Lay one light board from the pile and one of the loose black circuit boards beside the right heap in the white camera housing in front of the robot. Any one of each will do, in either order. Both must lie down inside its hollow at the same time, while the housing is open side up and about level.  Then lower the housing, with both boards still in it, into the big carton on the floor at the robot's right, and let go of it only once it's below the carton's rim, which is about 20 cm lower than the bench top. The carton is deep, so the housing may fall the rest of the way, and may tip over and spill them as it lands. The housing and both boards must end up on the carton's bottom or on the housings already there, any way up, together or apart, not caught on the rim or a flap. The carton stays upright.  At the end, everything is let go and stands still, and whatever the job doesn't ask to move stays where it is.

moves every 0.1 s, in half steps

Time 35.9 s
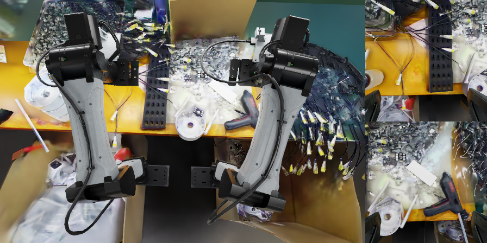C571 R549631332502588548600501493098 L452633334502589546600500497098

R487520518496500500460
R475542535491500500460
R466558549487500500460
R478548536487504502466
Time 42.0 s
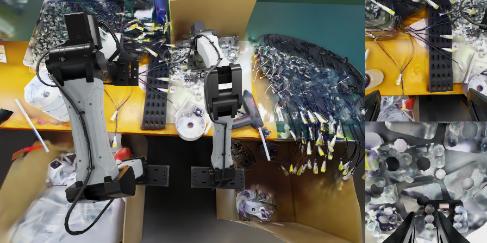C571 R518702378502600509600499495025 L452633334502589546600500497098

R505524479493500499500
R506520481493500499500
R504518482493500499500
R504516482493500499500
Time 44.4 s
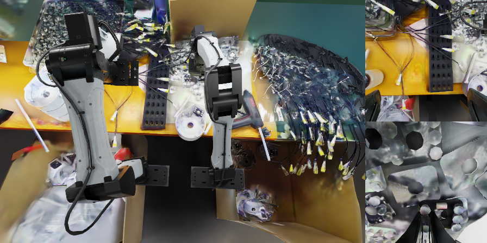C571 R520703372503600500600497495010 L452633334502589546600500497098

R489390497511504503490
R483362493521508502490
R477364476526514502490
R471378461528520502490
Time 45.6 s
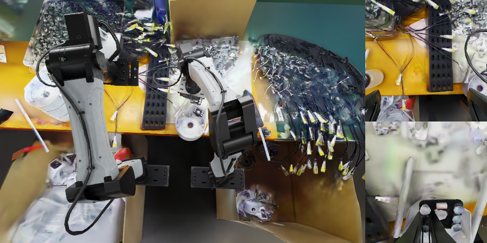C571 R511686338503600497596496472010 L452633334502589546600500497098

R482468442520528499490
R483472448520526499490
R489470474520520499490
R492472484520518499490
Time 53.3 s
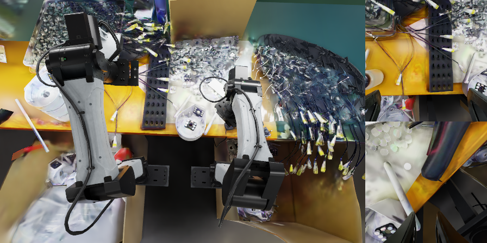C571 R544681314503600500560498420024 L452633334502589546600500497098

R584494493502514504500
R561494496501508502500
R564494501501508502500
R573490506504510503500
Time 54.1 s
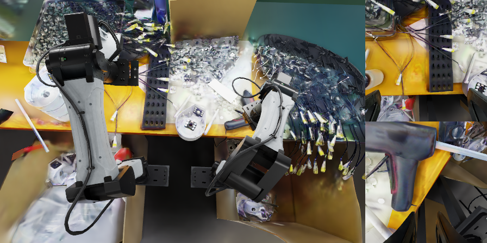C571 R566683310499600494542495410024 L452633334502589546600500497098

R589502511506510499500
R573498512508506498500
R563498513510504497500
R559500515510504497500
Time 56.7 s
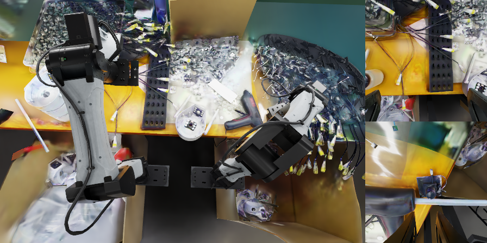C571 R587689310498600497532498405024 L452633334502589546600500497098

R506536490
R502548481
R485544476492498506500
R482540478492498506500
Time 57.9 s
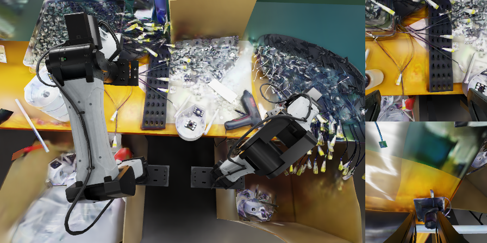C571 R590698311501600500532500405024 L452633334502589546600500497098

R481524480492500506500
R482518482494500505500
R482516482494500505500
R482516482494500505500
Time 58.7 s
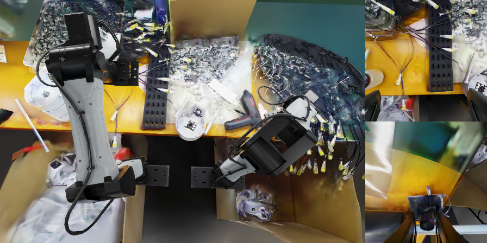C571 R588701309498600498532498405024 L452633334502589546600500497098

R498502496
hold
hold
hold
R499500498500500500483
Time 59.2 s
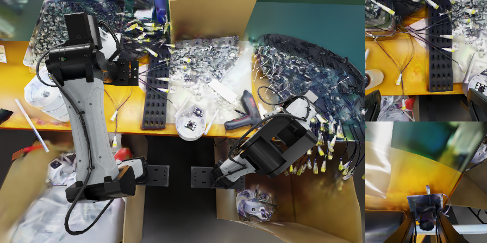C571 R588701309498600497532498405019 L452633334502589546600500497098

R499500498500500500483
R499500498500500500493
R500500500500500500495
R500500500500500500495
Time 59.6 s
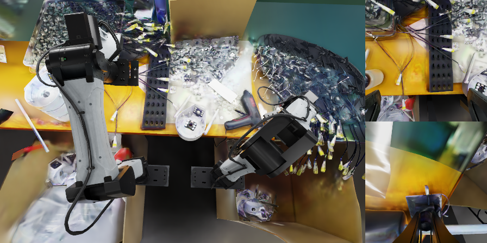C571 R588701309498600497532498405013 L452633334502589546600500497098

R500500500500500500494
R511498503
R519498506
R530494510
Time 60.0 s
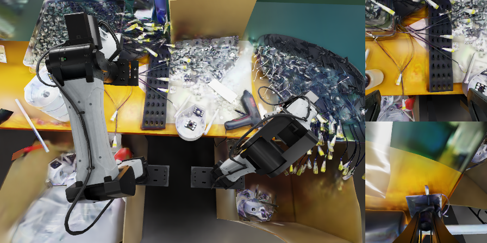C571 R588701309497600497532498405013 L452633334502589546600500497098

R539490514
R539454516
R535418516502496495490
R509392527504486491490
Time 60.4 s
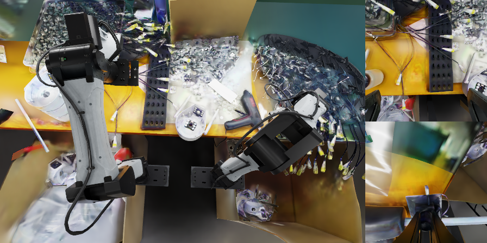C571 R590697309493600494532497405013 L452633334502589546600500497098

R486386539507478487490
R458408546509474487490
R446430557511474486490
R437450552508478489490
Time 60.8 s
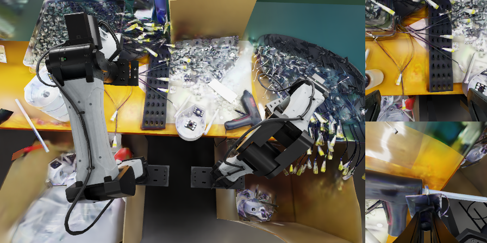C571 R583685314495600495545498411013 L452633334502589546600500497098

R458464537506488490490
R454468533507490492490
R441470530505490493490
R422470531505484493490
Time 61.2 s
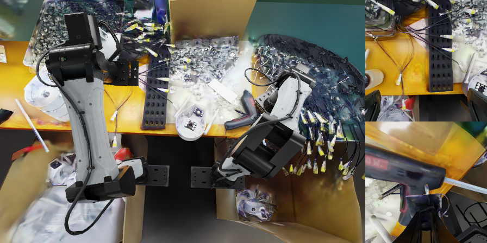C571 R575682319497600496552498415013 L452633334502589546600500497098

R443476520504492494490
R442480514504494494490
R432484512503492496490
R414482512503486496490
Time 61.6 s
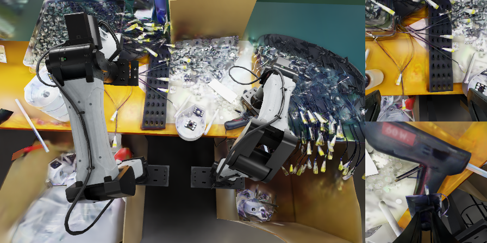C571 R564681322498600496559498419013 L452633334502589546600500497098

R441482508504492495490
R441484503504494495490
R431486502503494496490
R413488502503490496490
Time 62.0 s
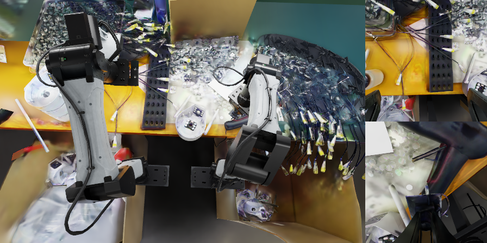C571 R551680323498600495567498426013 L452633334502589546600500497098

R442488501504496495490
R441488499505496497490
R432488499505494497490
R414490499505488497490
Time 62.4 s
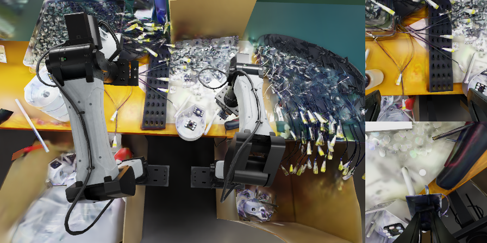C571 R540680323499600495572497431013 L452633334502589546600500497098

R441490499505496497490
R441490499504496498490
R431488497504494498490
R419490499505490497490
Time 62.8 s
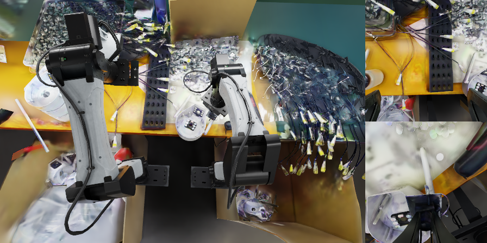C571 R529680322500600495577497436013 L452633334502589546600500497098

R440490501505496497490
R452490502506500499490
R457490504504500500490
R455490505504498498490
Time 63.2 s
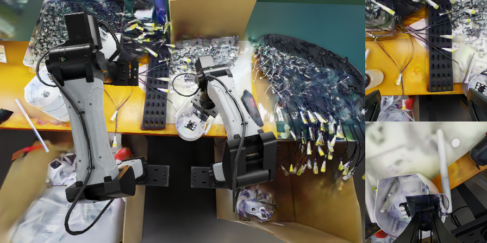C571 R521681321500600495580497440013 L452633334502589546600500497098

R459490508504498500490
R463488510506498499490
R468484512507498501490
R470484515507498501490
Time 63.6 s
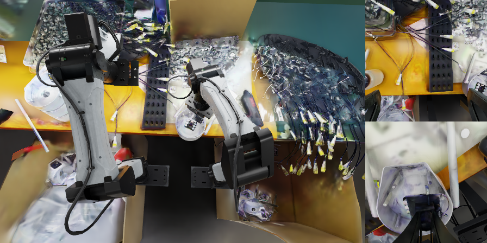C571 R517681319501600493581495442013 L452633334502589546600500497098

R471484517507500501490
R471482517509498500490
R470482515509498500490
R475482517509500500490
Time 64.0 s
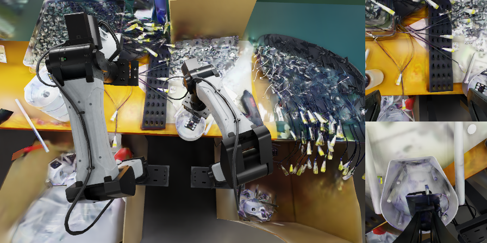C571 R514682319501600493582495443013 L452633334502589546600500497098

R482482518509502500490
R487482518509502500490
R487482518510502502490
R487482518510500502490
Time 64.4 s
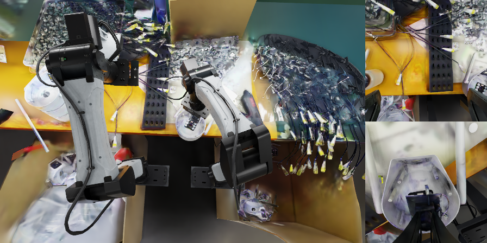C571 R513681319501600493582495443013 L452633334502589546600500497098

R487482518510500502490
R490484516507500501490
R496490509
R500496504
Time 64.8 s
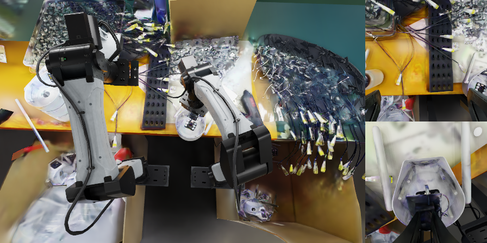C571 R512679321500600496582498442013 L452633334502589546600500497098

hold
hold
hold
hold
R503518501
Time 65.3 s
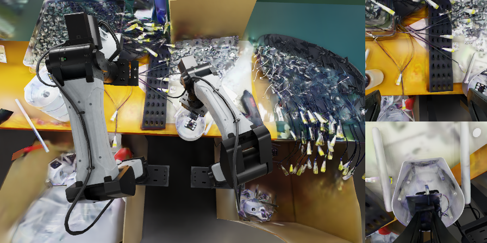C571 R512679322501600497582498442013 L452633334502589546600500497098

R503532501
R506542495
R511550483491498496490
R511546483491498496490
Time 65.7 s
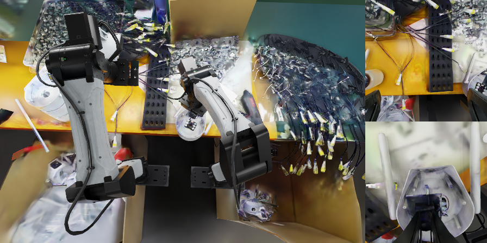C571 R511683324500600500582501442013 L452633334502589546600500497098

R511540483492498497490
R511536483492498497490
R511530481492498497490
R512530485492498497490
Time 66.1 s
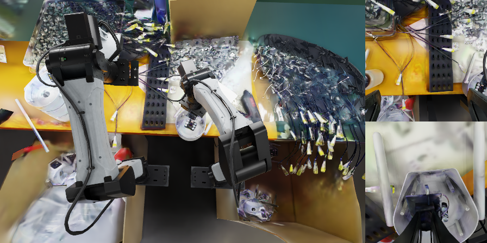C571 R511686324500600501582500442013 L452633334502589546600500497098

R514530488492498497490
R515532490492498497490
R516528487492498497490
R515524486492498497490
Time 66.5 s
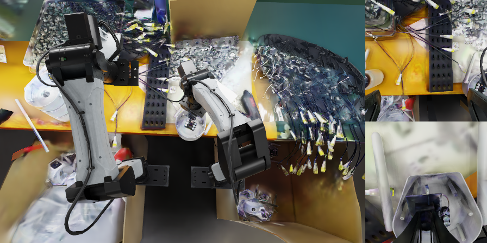C571 R511688325500600500582500443013 L452633334502589546600500497098

R515520486492500497490
R515520486492500497490
R515520486492500497490
R515518486492500497490
R512514487495500498490
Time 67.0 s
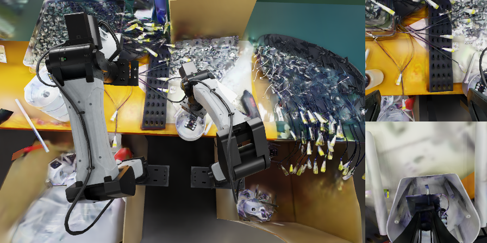C571 R512690323501600498582498443013 L452633334502589546600500497098

R507508492
R503504496
hold
hold
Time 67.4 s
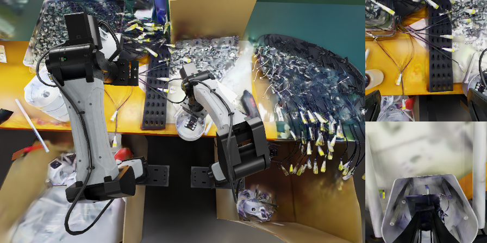C571 R513690323501600497582498443013 L452633334502589546600500497098

R502500499500500500525
R502500499500500500525
R500500500500500500517
hold
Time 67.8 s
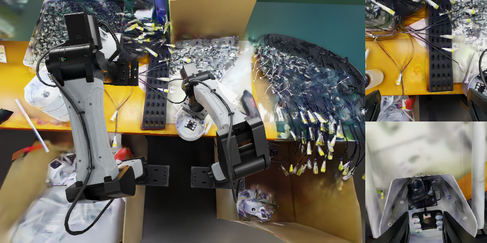C571 R513691323501600497582497443037 L452633334502589546600500497098

hold
hold
R498480501
R498462501
R494450501503490501500
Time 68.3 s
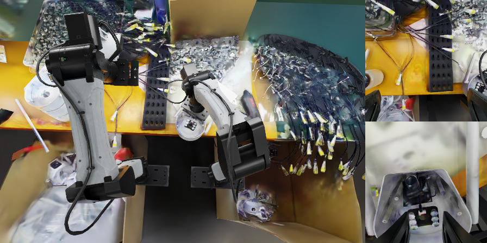C571 R514689321502600494582494443037 L452633334502589546600500497098

R486440507508482503500
R481452503509468504500
R477464498509456504500
R474476493506448504500
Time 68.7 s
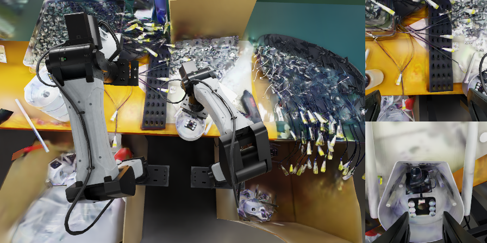C571 R513685320502600495589496455037 L452633334502589546600500497098

R474480489506444504500
R474484484506444504500
R476488479504442503500
R480494474501442502500
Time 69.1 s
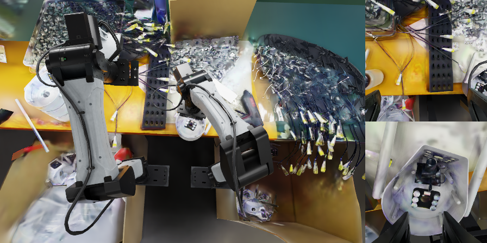C571 R509684318502600497598497480037 L452633334502589546600500497098

R481498472500442500500
R481496472501442502500
R479496472501442502500
R480496474501442502500
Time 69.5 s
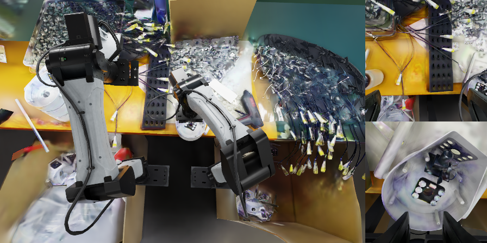C571 R507685314503600497600497508037 L452633334502589546600500497098

R479498472501442502500
R479498472501442502500
R480496474502442504500
R478496475504442503500
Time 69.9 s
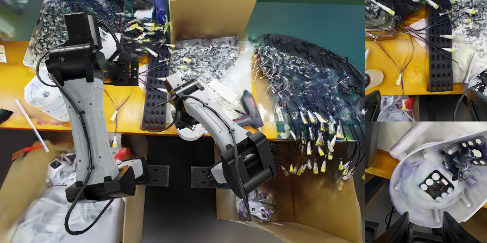C571 R505685310503600497594498535037 L452633334502589546600500497098

R478498475502442504500
R482496482502458504500
R486496485501462502500
R483496484502464504500
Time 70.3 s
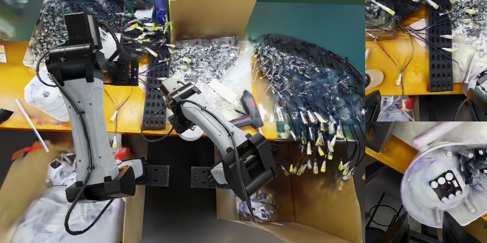C571 R503685308504600497585498552037 L452633334502589546600500497098

R484498481502464504500
R484498481502462504500
R484496481502462504500
R482496482502462504500
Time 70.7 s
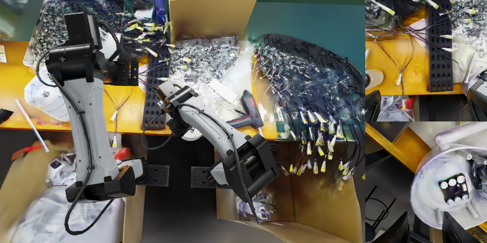C571 R502686306504600498574499568037 L452633334502589546600500497098

R486496487502472504500
R490496489502482504500
R492494493501490502500
R492494493502492504500
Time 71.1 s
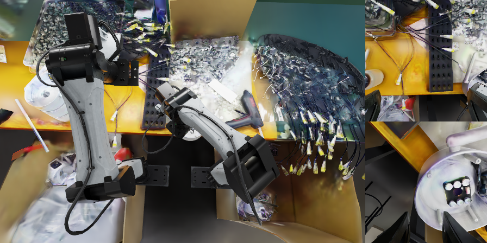C571 R501686305504600498568499573037 L452633334502589546600500497098

R493494495502494504500
R493494495
R494496496
R495498496
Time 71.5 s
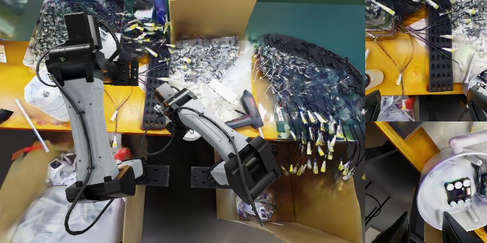C571 R500686304503600499566499575037 L452633334502589546600500497098

R496500497
hold
hold
hold
R497518495500498500489
